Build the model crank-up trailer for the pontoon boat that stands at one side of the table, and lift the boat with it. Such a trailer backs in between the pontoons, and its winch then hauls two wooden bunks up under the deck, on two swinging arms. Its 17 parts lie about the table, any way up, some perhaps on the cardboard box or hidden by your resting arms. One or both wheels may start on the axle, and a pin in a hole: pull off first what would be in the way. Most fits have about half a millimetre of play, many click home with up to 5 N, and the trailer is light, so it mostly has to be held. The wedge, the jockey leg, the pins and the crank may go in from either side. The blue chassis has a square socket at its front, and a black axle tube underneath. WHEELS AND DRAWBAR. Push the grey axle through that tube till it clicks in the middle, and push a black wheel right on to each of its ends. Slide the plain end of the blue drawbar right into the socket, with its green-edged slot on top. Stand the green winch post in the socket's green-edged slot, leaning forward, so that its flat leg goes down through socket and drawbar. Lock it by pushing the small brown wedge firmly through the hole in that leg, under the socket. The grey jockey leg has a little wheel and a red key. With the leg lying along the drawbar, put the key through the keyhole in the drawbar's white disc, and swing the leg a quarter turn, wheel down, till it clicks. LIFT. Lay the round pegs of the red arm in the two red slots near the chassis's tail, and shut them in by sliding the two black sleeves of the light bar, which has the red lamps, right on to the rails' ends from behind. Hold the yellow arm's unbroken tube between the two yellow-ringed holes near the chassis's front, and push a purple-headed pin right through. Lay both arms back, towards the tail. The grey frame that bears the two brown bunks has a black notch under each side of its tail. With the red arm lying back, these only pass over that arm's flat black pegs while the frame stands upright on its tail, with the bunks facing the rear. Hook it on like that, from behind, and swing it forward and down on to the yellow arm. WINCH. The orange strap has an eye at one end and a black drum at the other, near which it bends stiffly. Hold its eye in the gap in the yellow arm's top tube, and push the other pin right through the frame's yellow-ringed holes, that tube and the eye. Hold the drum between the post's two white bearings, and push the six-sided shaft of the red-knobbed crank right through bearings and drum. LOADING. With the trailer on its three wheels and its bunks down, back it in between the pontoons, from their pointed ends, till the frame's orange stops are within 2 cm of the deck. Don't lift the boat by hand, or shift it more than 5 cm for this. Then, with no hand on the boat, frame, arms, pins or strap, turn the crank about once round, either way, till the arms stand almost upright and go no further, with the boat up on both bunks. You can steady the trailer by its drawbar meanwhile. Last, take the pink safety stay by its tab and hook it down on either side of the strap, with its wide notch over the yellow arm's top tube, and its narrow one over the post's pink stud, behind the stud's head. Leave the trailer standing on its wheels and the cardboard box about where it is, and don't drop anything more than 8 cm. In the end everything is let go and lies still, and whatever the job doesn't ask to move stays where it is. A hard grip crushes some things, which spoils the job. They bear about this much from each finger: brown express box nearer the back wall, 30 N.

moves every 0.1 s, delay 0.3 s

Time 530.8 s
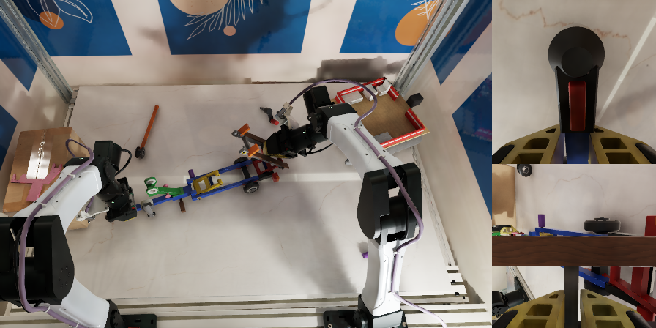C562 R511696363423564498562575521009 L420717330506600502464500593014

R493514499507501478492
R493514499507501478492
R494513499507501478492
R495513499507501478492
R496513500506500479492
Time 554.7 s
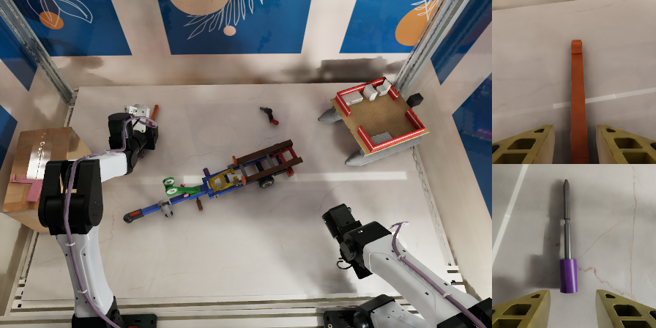C562 R578718300545588516534500406031 L422721404510556583599501487028

R501513499499497502500 L503501511
R500513500499497502500 L503500509
R500513501500498502500 L503499506
R500513500 L503499504
R499511499 L502499504
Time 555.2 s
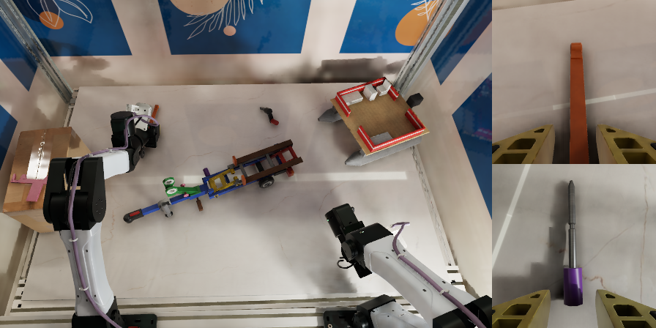C562 R579721302545588518535501406031 L422723407511555583599501487028

R498508499499498502500 L502499504
R498507498499498502500 L502499504
R498507498 L502499503
R498506498
R498505498
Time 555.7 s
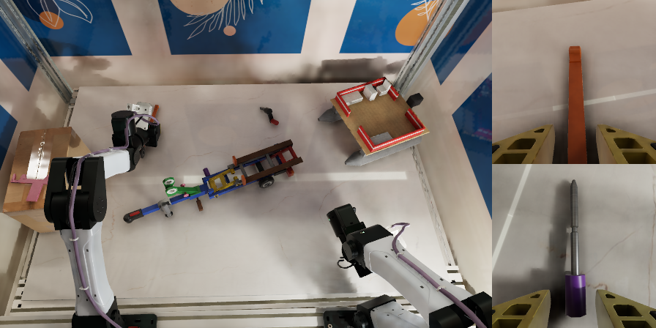C562 R580723302545588518535501406031 L423722407511555583599501486028

R498503498 L498502500
R499502499
hold
hold
hold
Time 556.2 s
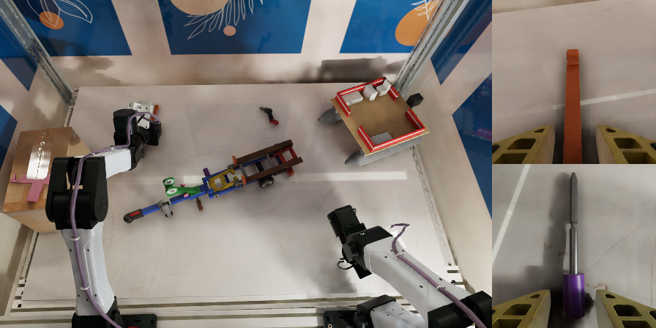C562 R580724302543588518536501407031 L423722408510555583599501487028

L498498501500501500500
L497497501
L497497501
L497498500
L498499499
L498499500
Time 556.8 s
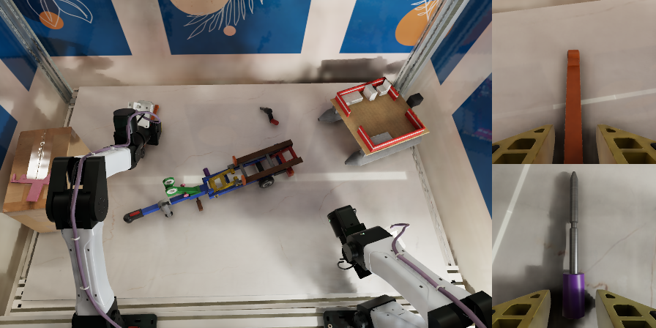C562 R580724302543588518537501407031 L423722408510556582599501487028

L498499500
L498499500
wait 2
R500501499500500500469 L500499500501501500472
R500501499500500500469 L500499500501501500472
R498499500500500501487 L500499500501501500490
R498498501500500501487 L500499500501501500490
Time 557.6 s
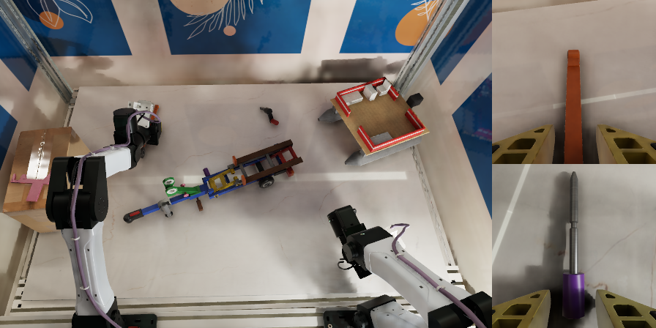C562 R580724301543588518537501407022 L423722408510556582599501487019

R498499501500500501487 L500499500501501500490
R498491501 L500491500
R498484501 L499484500
R498477501 L499477500
R500472501 L499471500
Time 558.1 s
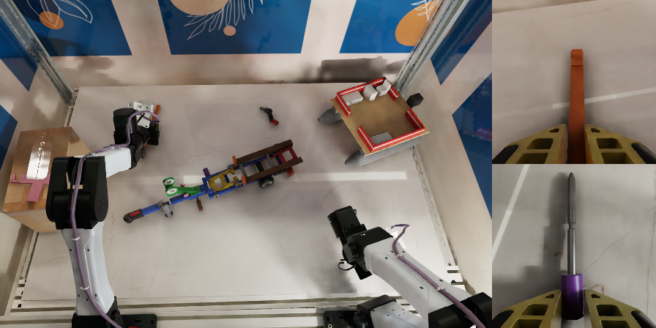C562 R580724301544588518537500407013 L424722408511556582599501486010

R501475502 L498471500
R502481501 L498471500
R502486499499500497490 L499472501
R502487501 L499472502503500500490
R501487502 L498472502503500500490
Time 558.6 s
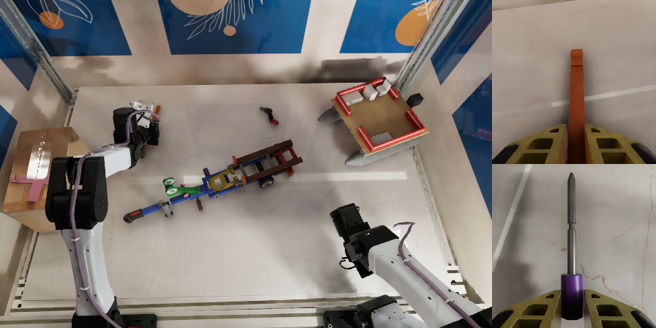C562 R579720301541589519537503407013 L424722408511557581599501486010

R501487503 L499472502503500500490
R502489503 L499474503504500500490
R502492502 L499479504504500500490
R502496500 L500490503
R502497500
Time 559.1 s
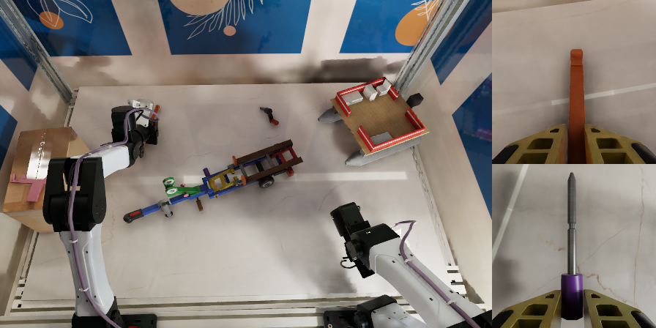C562 R579718301541589517537501407013 L423719407511558581599501486010

R502498501 L500504499
R501499502 L500504499
R500499502 L500504499
R500500502 L500504499
R499500502 L500504499
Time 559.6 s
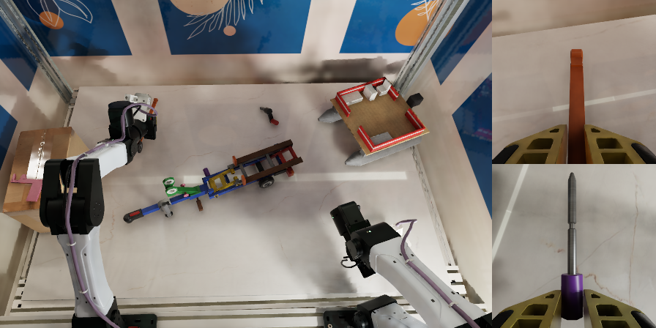C562 R580717301543589517536500407013 L423714408511555583599501486010

L500504499
L500504499
L500504499
L500504499
R493497503501496502490 L506494499499501501490
R487494504502492504490 L512484498499503502490
R480492506503488506490 L521473495498507503490
R476492505503486508490 L528460494499509504490
R476495502500486508490 L532452496500510504490
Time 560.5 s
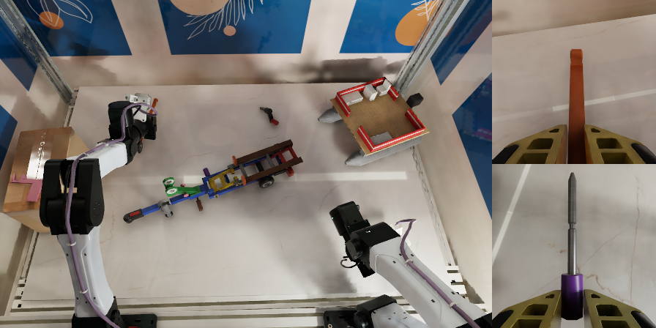C562 R579716302543588519538501407013 L423715408511556582599501486010

R474497501499485509490 L539452492500512504490
R473498501499484510490 L542460486497513505490
R470498502500483511490 L542468480495514505490
R469498504501482511490 L543472476493515506490
R467498506501481511490 L542472473493515506490
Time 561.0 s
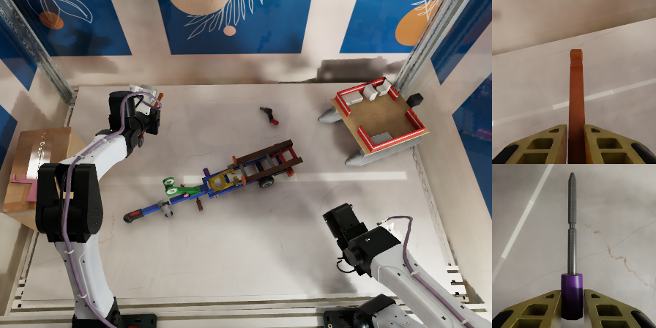C562 R572713304534589531551511414013 L430703406516558580597505477010

R466497508502481512490 L542472471493515506490
R464497509503481513490 L541473467493516506490
R462496511504481513490 L540475465493517506490
R461496511505480514490 L539478463492517506490
R461496511505480514490 L537480460492517506490
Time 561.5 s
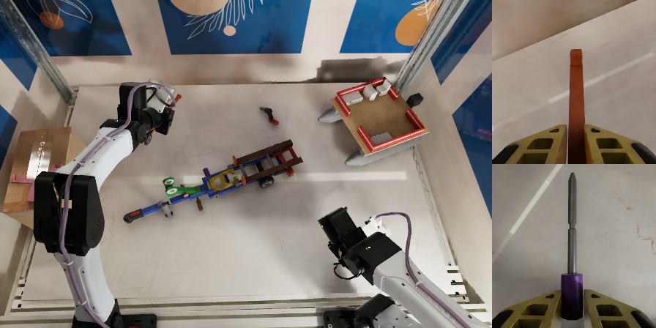C562 R564711305520591536565515425013 L444695398524565572591509460010

R460496511505480514490 L537482458492517507490
R461497510505479513490 L535484457492517507490
R460498510505479514490 L533485455491517506490
R459498509505478514490 L532487454491518506490
R460499508505479513490 L529489454491517506490
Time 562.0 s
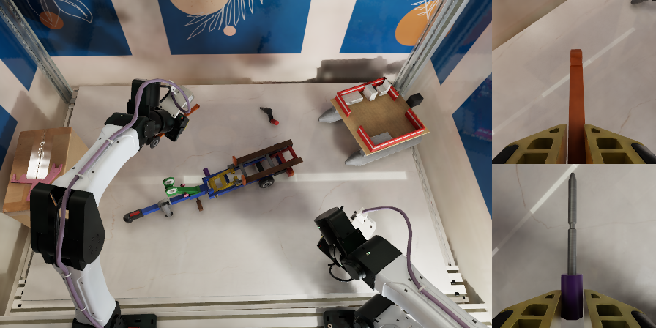C562 R553710307503590543576526440013 L457688386532573560581511443010

R459501507505478513490 L528491452491518506490
R459502507505477513490 L527492450490518506490
R462504506504478513490 L524493453491517506490
R460503506505477513490 L523495452490517506490
R457502507506476514490 L522499449489518506490
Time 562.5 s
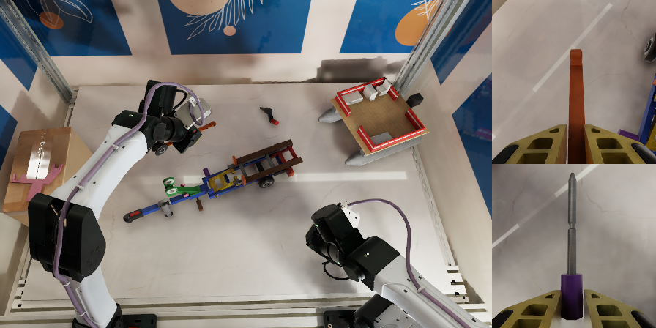C562 R543708310484587547582538457013 L467686372537581546567511427010

R461501506505478513490 L519499454490516505490
R458500507506476515490 L518507456489516505490
R454499508508474516490 L517514458488515505490
R450499509509471518490 L513521467491512504490
R448498509509470519490 L509528475492508503490
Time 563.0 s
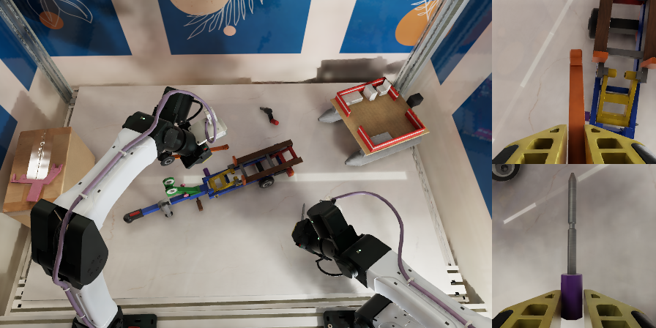C562 R533709313467584544585546476013 L475687358538588529551506414010

R447496509510469520490 L504526481493505503490
R450494509511471520490 L504517488496503501490
R460490507511476518490 L506509493498503500490
R464488508511479518490 L506508493498503500490
R467488508511481517490 L506508492498502500490
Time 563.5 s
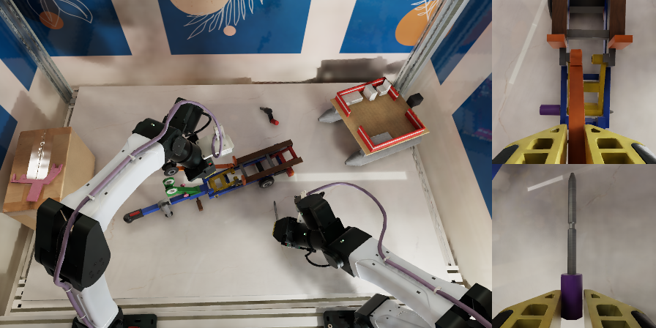C562 R519713315446577534582557500013 L477692350537591519542502409010

R469491508510482515490 L506508492497502500490
R475488506509485513490 L506506493498502500490
R479484509508488512490 L504503496
R481482512508491511490 L502503497
R482483514507492511490 L500503498
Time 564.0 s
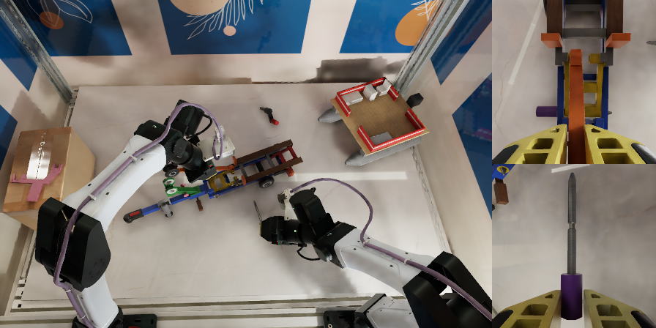C562 R510715316434570526575565516014 L478693350537591518541501409010

R484485514507493510490
R485485514506493509490
R485485514506493509490
R486485511506493509490
R489487507506493508490
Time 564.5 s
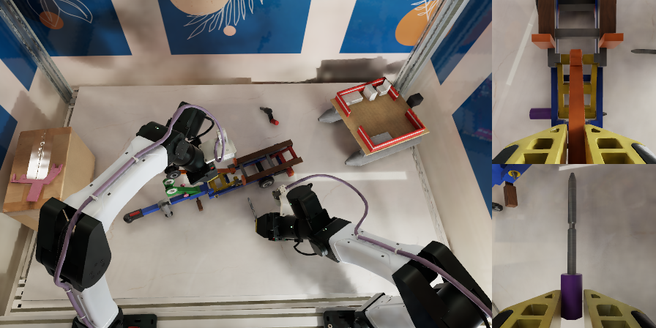C562 R507715319431568525572566519014 L478694348537591517540500408010

R490488504506493508490
R490488504505493508490
R490488504505494508490
R490488504505494508490
R491488504505494508490
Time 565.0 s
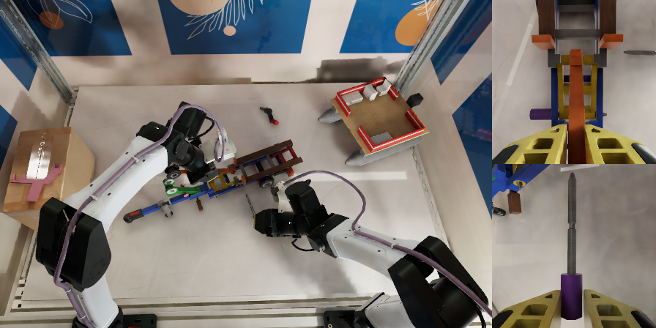C562 R506714321430567525572567520014 L478694349537591517540500408010

R492490503504495506490
R494492502503497505490
R495495500502498503490
R498498500
hold
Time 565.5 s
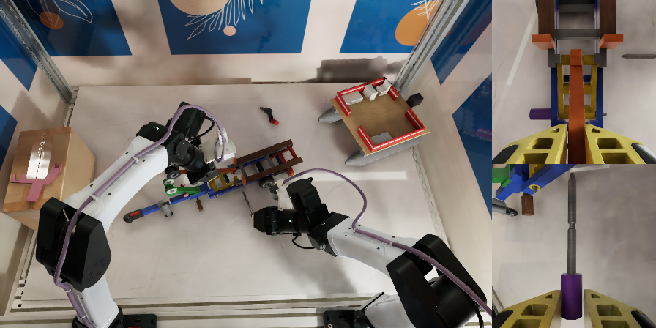C562 R504712322426563524567570526014 L478694349537591517540500408010

R501502499
R501503499
R501503499
R501502499
R501502499
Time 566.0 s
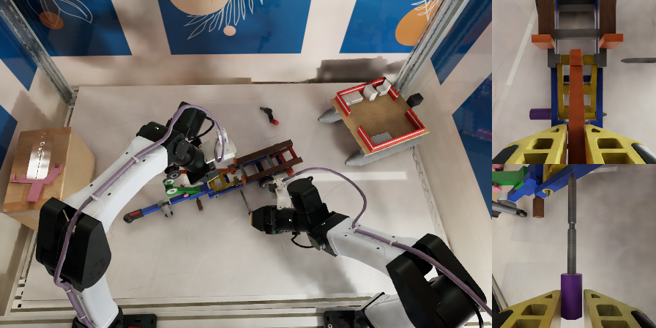C562 R503711322424560524565571528014 L478694349537591517540500408010

R501502499
R501502499
R502502499
R502502500
R502502500 L498502501500499499490
R501502499 L496503501501499497490
R501501499 L496503501501499497490
L497501502502499496490
R501501500 L499496504504499496490
R501501500 L498495505504499496490
R501502499 L497494504503499497490
R501501500 L496493504
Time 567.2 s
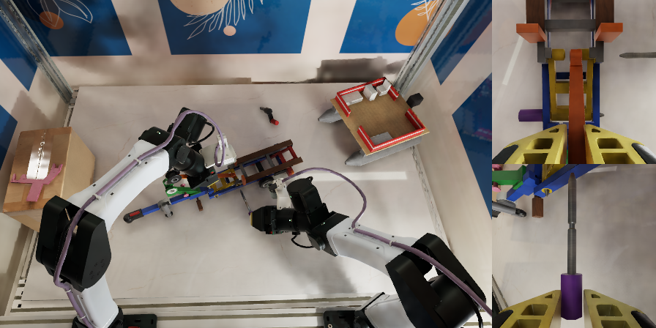C562 R503711322424560524565571528014 L478699347538591515540499408010

L495493503
R502501500 L495493503
L495493503
L495492503
L495493503
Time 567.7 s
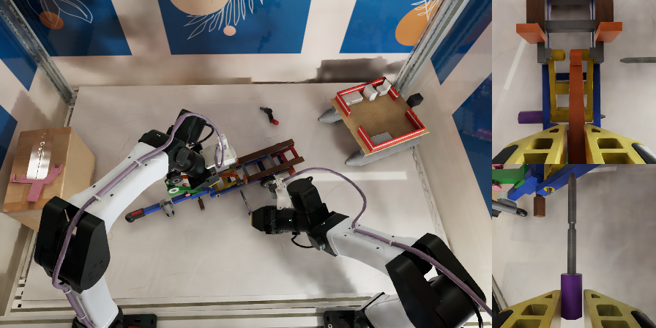C562 R503711322424560524565571528014 L479699347540590516539499408010

L496493502
L498495501
L500498500
hold
hold
hold
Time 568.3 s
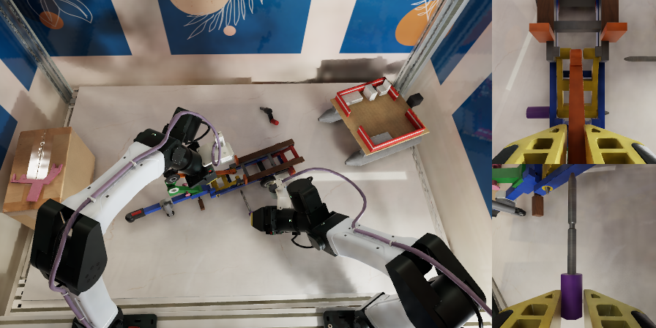C562 R503711322424561524565571528014 L478697348541589518541500409010

L503501500
L506501500499501501490
L507501500
L507501500
L505501501
L505501501
L505501501
L504502501
L503505499
L501508497497500502490
L500509497496500502490
L499506498497500501490
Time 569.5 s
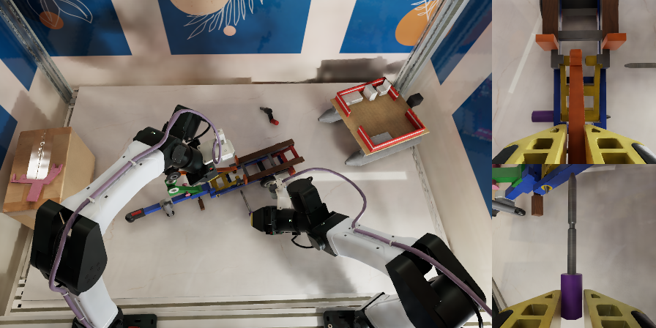C562 R503711322424561523565571527014 L479695349542588520540502408010

L499502499
hold
hold
hold
hold
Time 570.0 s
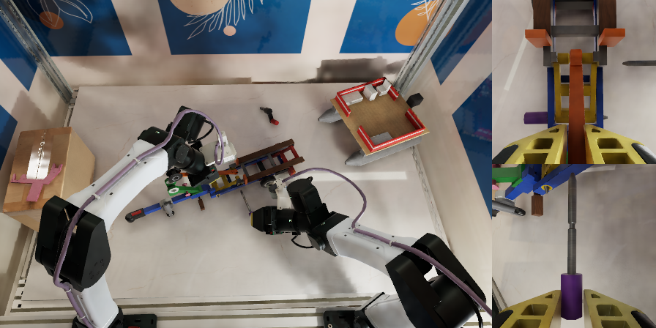C562 R503711322424561523565571527014 L479697349541590517539499408010

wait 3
L500501501
L500502501
L500504501
L500506501
L500508501
L500510501
L500511501
L500513501
L500512502
L501511503
L501509503
L501509503
L501509503
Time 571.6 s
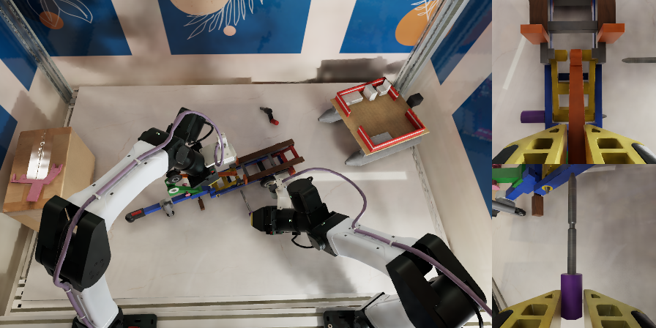C562 R503711322424561524565571527014 L479698348540590516539499408010

L501509503
L501508502
L501505502
L500504501
hold
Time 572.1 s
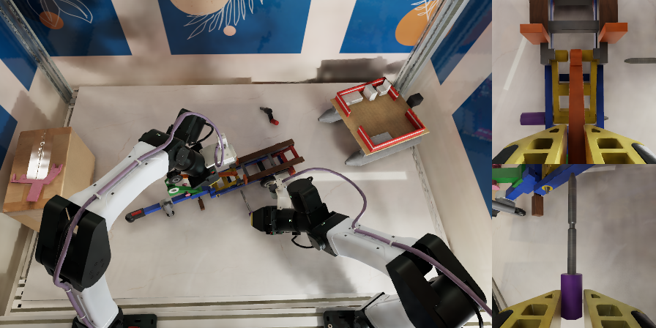C562 R503711322424561524565571527014 L479700348541590517539499408010

hold
hold
hold
R500500503
R501501506501501501490
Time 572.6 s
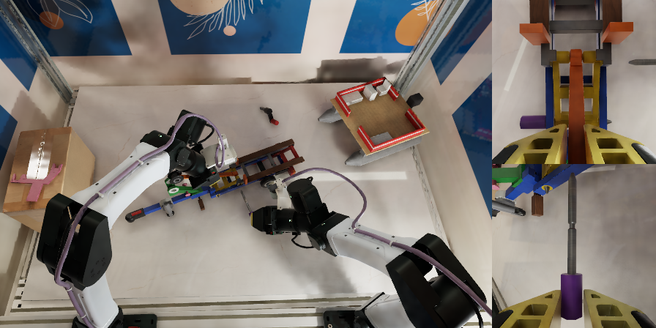C562 R503711322424561524565571527014 L479701349541590517539499408010

R502500508
R499500510
R496500510
R493500510
R493500509
R492497509503498501490
R492495509503498502490
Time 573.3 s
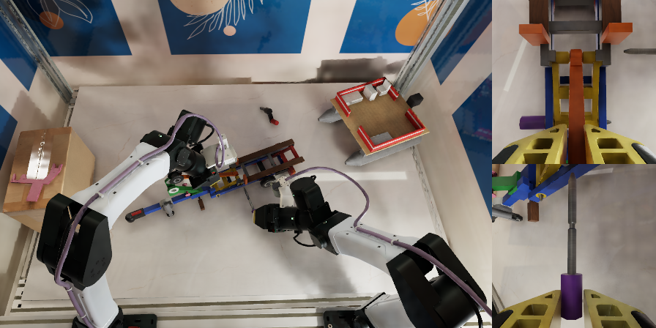C562 R505712323425561525566571525014 L480701349541590517539499408010

R492494509504498502490
R492494509504498502490
R492494509504498502490
R493495508503498502490
R494495505503498501490
R496497502
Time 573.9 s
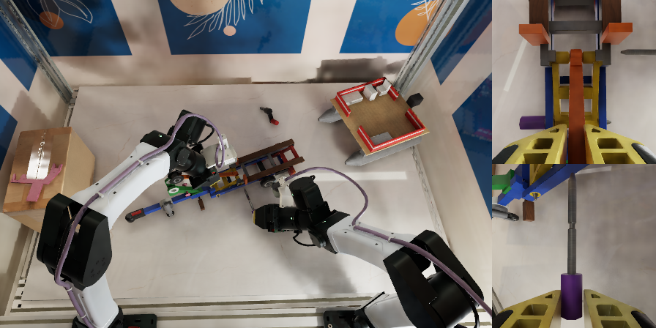C562 R505713324425562525566571525014 L480701349541590517539499408010

R498498500
hold
hold
hold
R499501498
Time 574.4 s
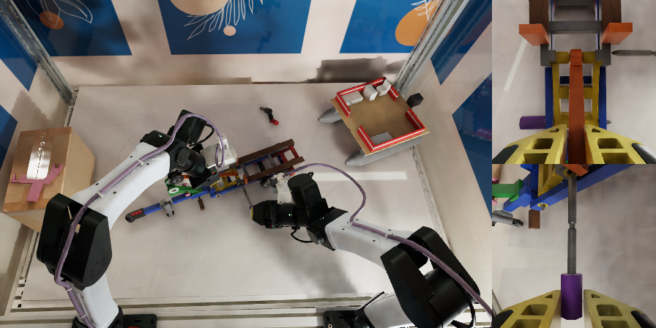C562 R504711326425560526566570528014 L480701349541590517539499408010

R498501497
R499501498
hold
hold
R499501498
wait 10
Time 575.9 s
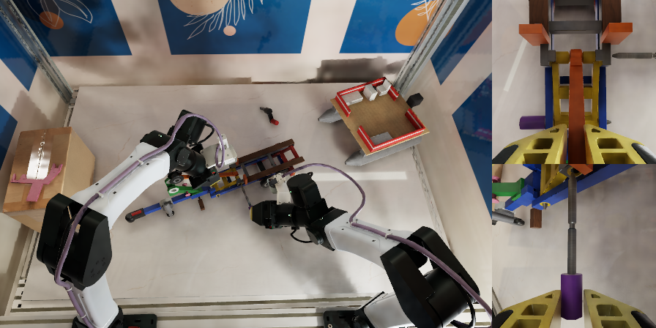C562 R503711326424560526565570528014 L480701349541590517539499408010

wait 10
R500501501
R500501503
R499501504
R499501506
R498499508
R497496510
R497494510
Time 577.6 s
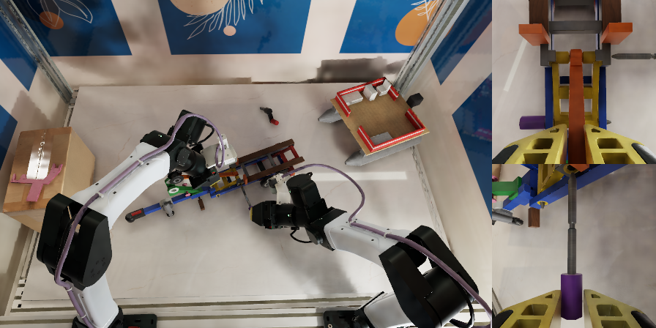C562 R503712326424561525566570527014 L480701349541590517539499408010

R497491511503500502490
R497491510503500502490
R497491510503500502490
R498491509
R498491509
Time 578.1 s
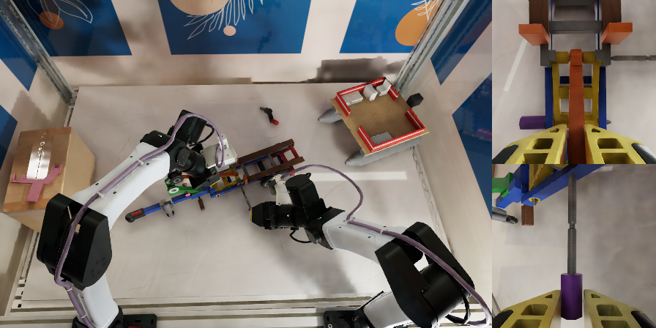C562 R503714326425562524566570526014 L480701349541590517539499408010

R498492508
R498495505
R498495504
R498495504
R499495504
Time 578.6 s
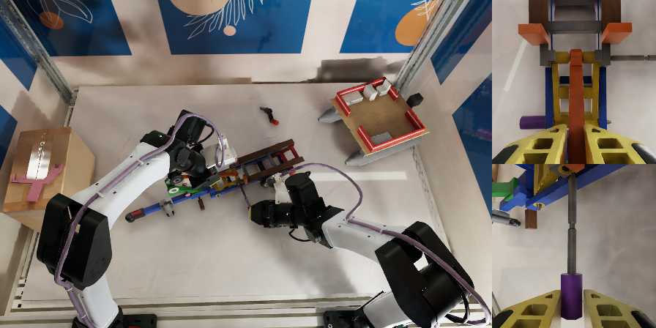C562 R503713327425561525566570527014 L479701349541590517539499408010

R499495504
R499496503
R500497503
R500497503
R500497503
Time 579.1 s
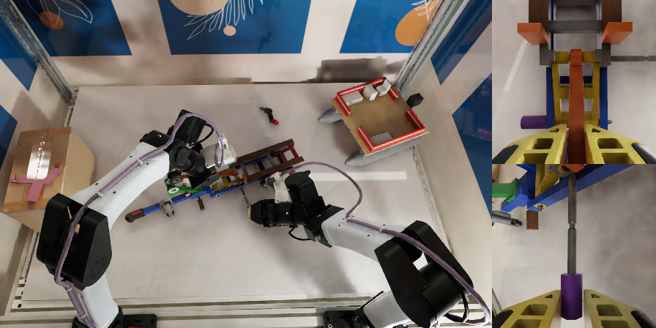C562 R502712327424561524565571527014 L479701349541590517540499408010

R500497502
R499498502
R499498502
R499498502
R500498502
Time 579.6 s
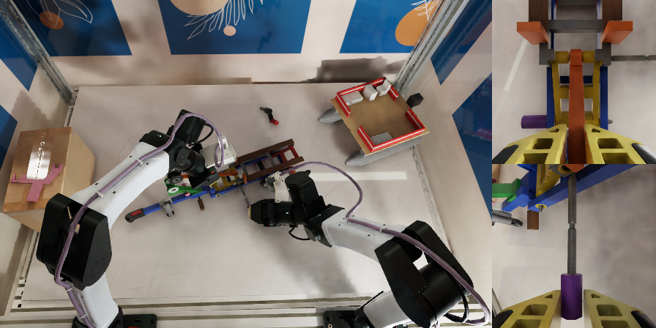C562 R502712327424560524565571527014 L479701349541590517540499408011

R500498502
R499498502
R500498502
R500498502
R500497499
R500497496500501500490
R501497493
R502496490499501499490
R503496488
R504496487
R504500487497502499490
R504507485495502498490
R505513483493501497490
R505515482492501497490
R505515482492501497490
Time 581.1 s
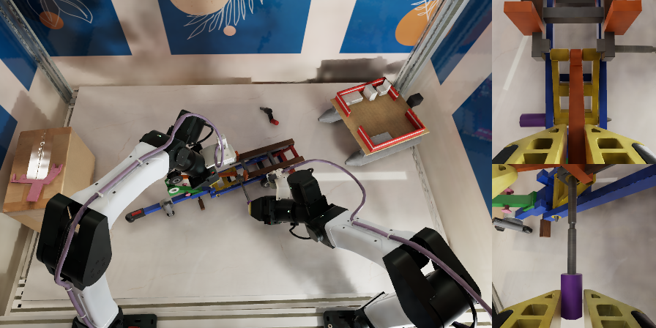C562 R502707328423557528564571531014 L479701349541590517540499408011

R505515482492501497490
R505515482492500497490
R505512486494500497490
R504510491495500497490
R504509493496500497490
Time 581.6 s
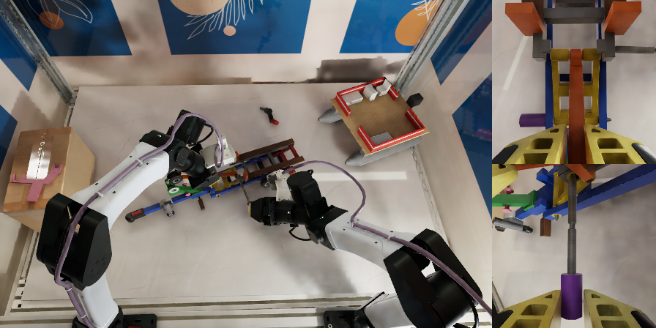C562 R502708327423558528564571529014 L479701349541590516540499408010

R504508494496500497490
R503506495497500498490
R501504497
hold
hold
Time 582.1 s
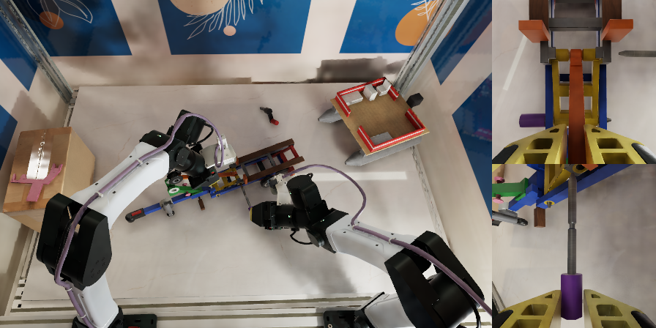C562 R503710325424560526565571526014 L479701349541590516540499408010

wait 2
R501499504
R502500506
R501500508501499500490
R501499510
R500499508
R499499509
R498498508
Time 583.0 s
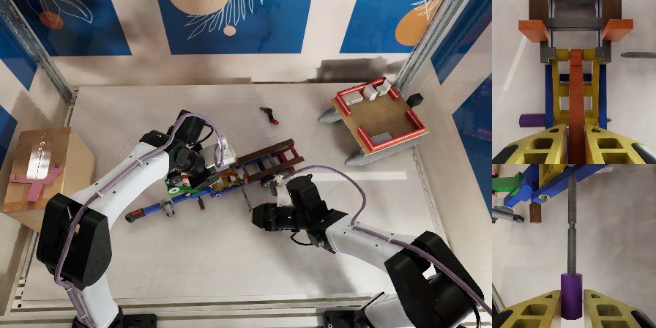C562 R503711324425561525566571525014 L479701349541590516540499408010

R498498508
R498498508
R498498508
R498498507
R498497504
R498498501
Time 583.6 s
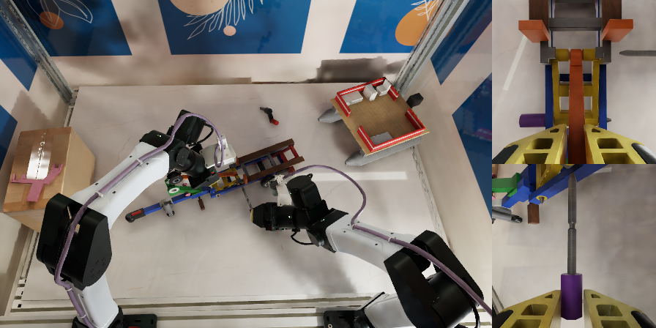C562 R504711325426562525567570525014 L479701349541590516540499408010

R498499499
hold
hold
hold
hold
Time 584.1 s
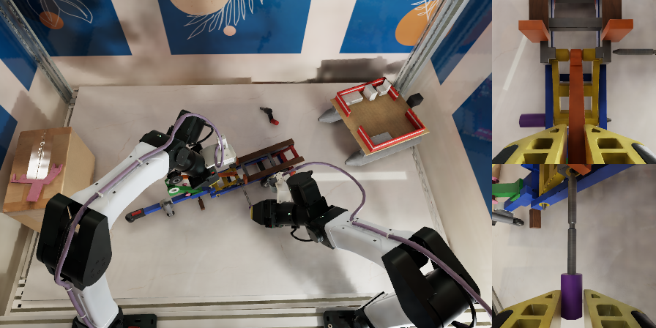C562 R503711326425561525566570527014 L479701349541590516540499408010

R499500501
R499500503
R498500504
R498499504
R499499504
R499500505
R499500505
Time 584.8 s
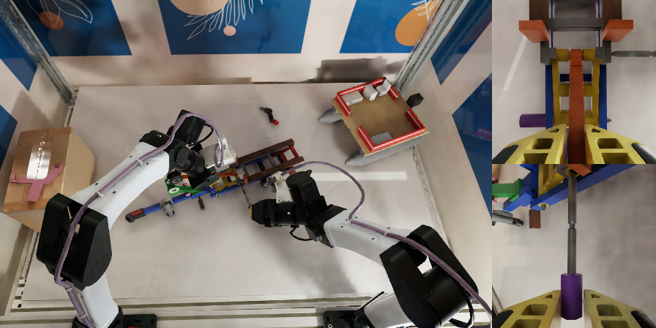C562 R503711327425561524566570527014 L479701349541590517540499408010

R499500505
R499500504
R500499503
hold
hold
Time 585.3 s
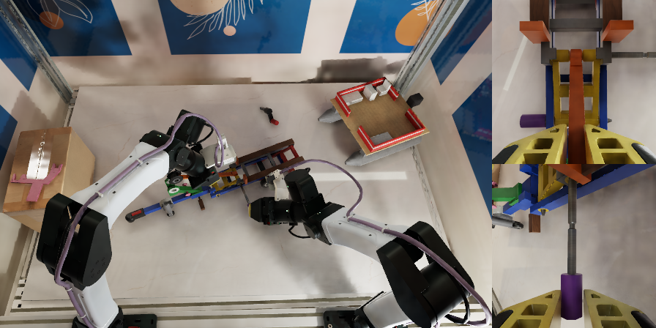C562 R502711328425561524566571527014 L479701349541590517540499408010

hold
R500499503501499500490
R499500505
R498500506
R498500507
R498500506
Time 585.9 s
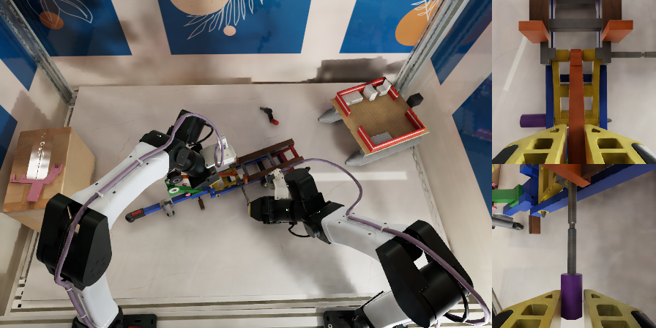C562 R502711329425561524566571527014 L479701349541590517540499408010

R498501507
R498501506
R498501507
R499501504
R500501502
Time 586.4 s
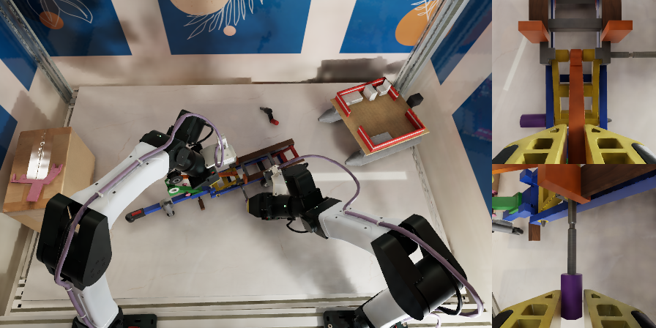C562 R501711331424561524565570528014 L479701349541590517540499408010

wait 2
L501501500
L501502500
L501503500
L501504500
L500505500
L500504499
